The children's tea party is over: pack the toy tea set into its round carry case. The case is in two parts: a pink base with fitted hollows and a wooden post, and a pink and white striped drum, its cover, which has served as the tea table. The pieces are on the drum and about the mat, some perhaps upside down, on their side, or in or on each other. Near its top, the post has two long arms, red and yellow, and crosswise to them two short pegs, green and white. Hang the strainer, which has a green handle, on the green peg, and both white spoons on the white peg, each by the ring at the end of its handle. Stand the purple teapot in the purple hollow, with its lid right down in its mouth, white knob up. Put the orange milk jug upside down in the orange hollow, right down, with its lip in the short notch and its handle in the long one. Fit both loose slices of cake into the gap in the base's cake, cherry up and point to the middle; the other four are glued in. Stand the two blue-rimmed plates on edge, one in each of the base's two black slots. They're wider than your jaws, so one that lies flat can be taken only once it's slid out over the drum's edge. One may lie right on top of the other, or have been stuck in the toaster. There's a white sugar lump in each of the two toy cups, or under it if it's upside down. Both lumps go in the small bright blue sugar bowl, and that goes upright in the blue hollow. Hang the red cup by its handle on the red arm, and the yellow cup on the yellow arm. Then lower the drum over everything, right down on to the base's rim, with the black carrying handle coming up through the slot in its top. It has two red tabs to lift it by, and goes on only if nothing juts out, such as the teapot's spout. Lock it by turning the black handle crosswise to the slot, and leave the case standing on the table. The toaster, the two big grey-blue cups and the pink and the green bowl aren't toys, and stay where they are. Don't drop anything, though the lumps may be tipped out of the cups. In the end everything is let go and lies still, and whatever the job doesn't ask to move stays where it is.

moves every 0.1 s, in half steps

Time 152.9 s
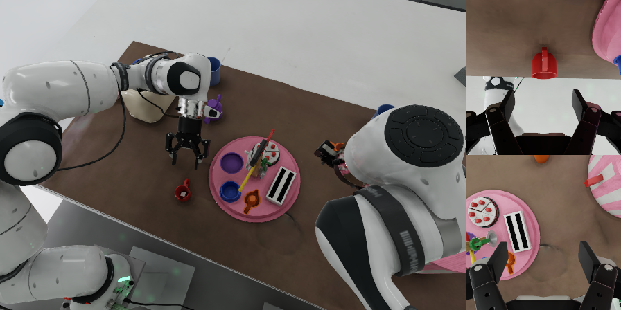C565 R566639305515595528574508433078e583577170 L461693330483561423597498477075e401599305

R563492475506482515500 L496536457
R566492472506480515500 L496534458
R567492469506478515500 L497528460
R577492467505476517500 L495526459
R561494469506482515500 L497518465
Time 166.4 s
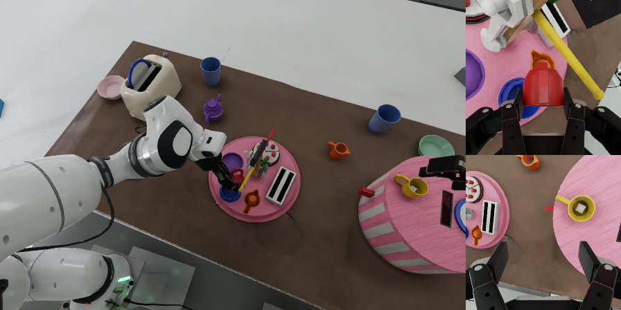C565 R611630296485594530593524470078e595580160 L503689315553580471529451418051e407580248

L500506500
hold
hold
L497498503
hold
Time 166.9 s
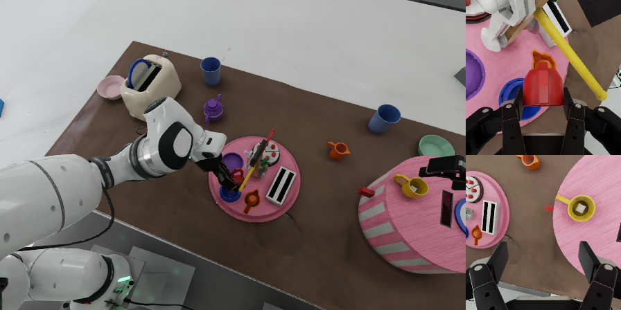C565 R611630296485594530593524470078e595580160 L503689315553580472529451418051e407580248

hold
hold
hold
L501500497502500495490
L502502499502500488490
L502504499504500477490
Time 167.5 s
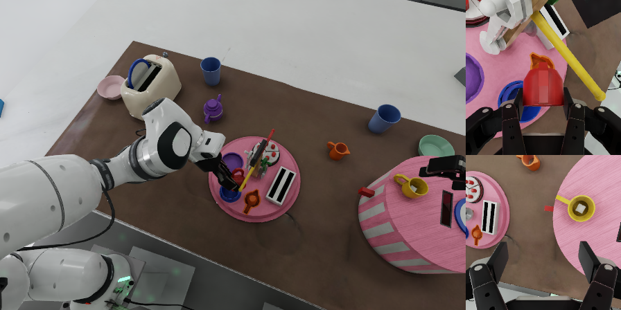C565 R611630297485594530593524470078e595580160 L504689315557577472526450417051e407580249

L500508500506500467490
L498510501510500460490
L496512501511500457490
L496512500512500454490
L497512499511500453490
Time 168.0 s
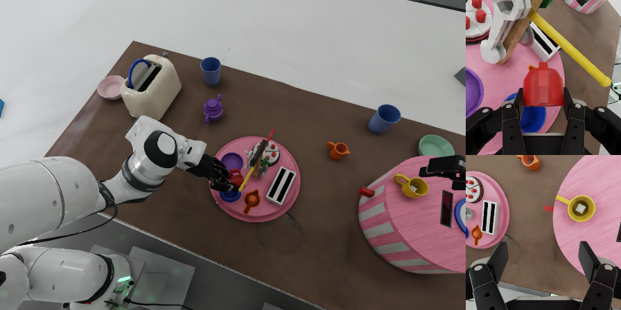C565 R611630297485594530593524470078e595580160 L504691316577560477513450414051e405580250

L499508496511502451490
L499506496511502451490
L499504496510502449490
L499504496509504447490
L497502499509504447490
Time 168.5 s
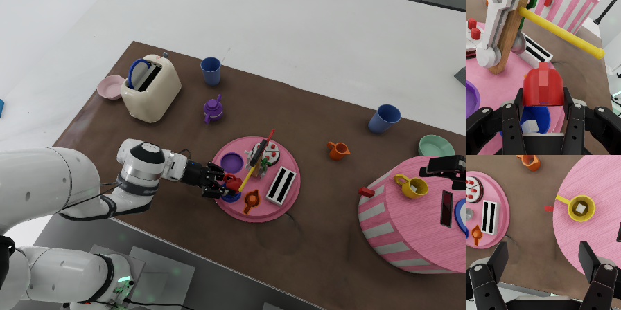C565 R611630297485594530593524470078e595580160 L503694314592534480497456410051e405580259

L497502503508502445490
L497500510507500452490
L500498511505500459490
L503492512502500473490
L506484510502500482490
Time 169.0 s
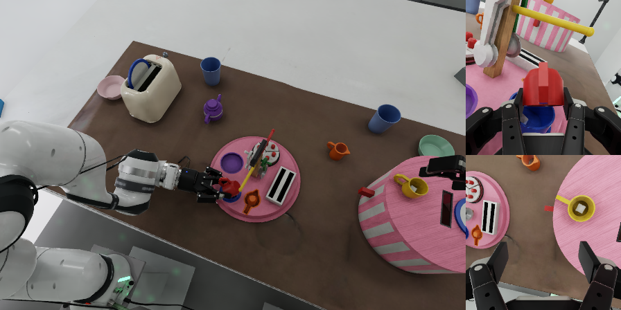C565 R611630297485594530593524470078e595580160 L501697313597514481487462408051e404583276

L510476513499500487490
L509476512501500491490
L508476510502500493490
L508478510502500493490
L506480509500500494490
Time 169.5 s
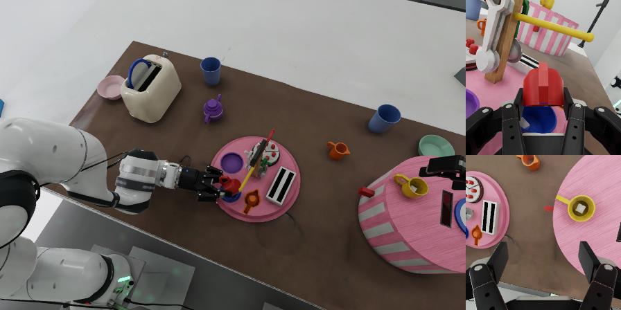C565 R611630297485594530593524470078e595580160 L502695315598511481486463408051e404584277

L504486505
L502494499
hold
hold
hold
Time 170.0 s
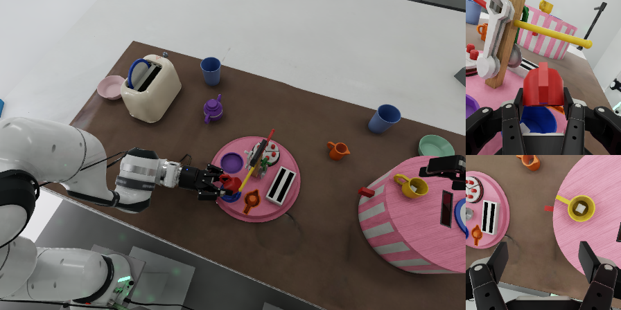C565 R611630297485594530593524470078e595580160 L502694315598509481486463408051e403584277

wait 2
L499484503
L500466504501502502490
L494464533506506509490
L489466560514510518490
L484472573518514523490
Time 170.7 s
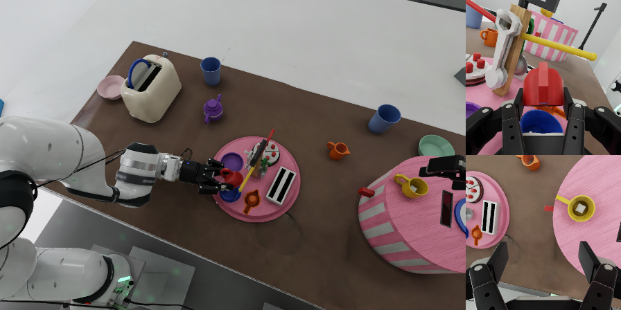C565 R611630297485594530593524470078e595580160 L503690320597511480485465408051e403583276

L477482584520518529490
L474488588521518531490
L476494591521518532490
L481496593521518532490
L489500597521520531490
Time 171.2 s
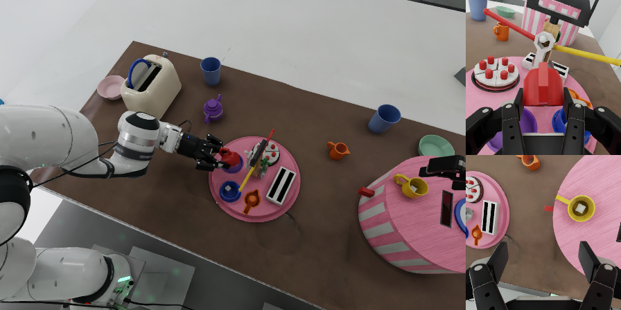C565 R611630297485594530593524470078e595580160 L500687337592529473481475405051e402584277

L494504595520518529490
L507508598520518529490
L517512599518518529490
L525512596518518529490
L540510592520518529490
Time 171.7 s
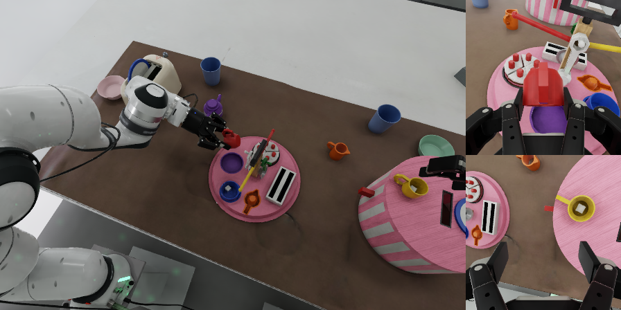C565 R611630297485594530593524470078e595580160 L501685353583546469474483405051e402586285

L553510591520518529490
L558508587520516529490
L567508583523516530490
L574508578523516530490
L574506572523514530490
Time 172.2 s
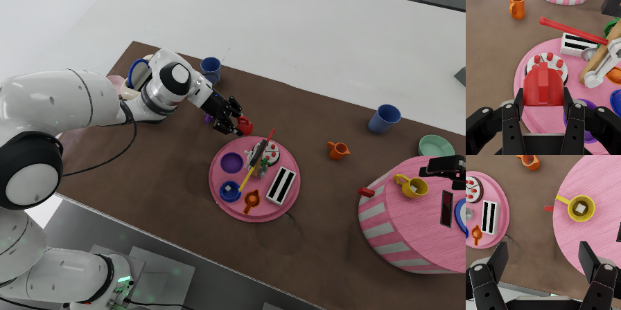C565 R611630297485594530593524470078e595580160 L512685364571562467465489407051e407593295

L581506565522514528490
L586504561524514527490
L591504557524514527490
L595504555524512529490
L596502552526512528490
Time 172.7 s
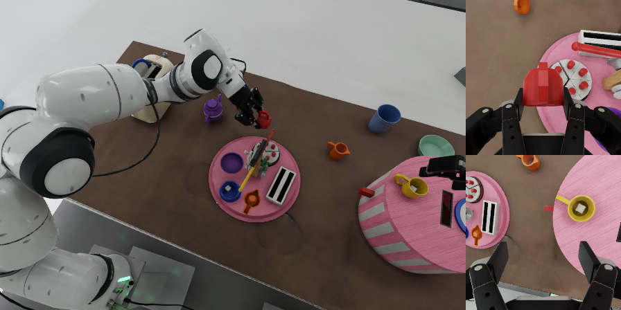C565 R611630297485594530593524470078e595580160 L528684370557576469457495410051e416601302

L595502551524512527490
L571502528520512524490
L547504510520510522490
L512506491516506518490
L488504481513502512490
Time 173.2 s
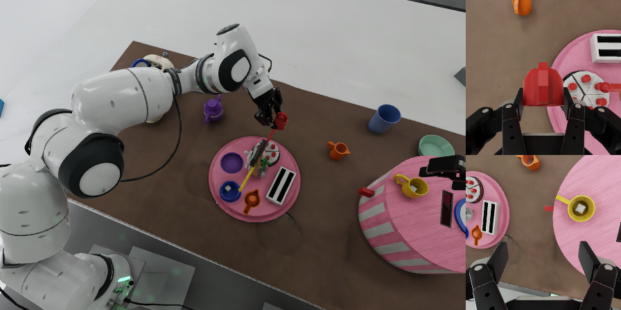C565 R611630297485594530593524470078e595580160 L541685370547583470451497413051e426608305

L472500479511498511490
L461500479510498509490
L461494479512496508490
L466490485511496506490
L468488489510496505490
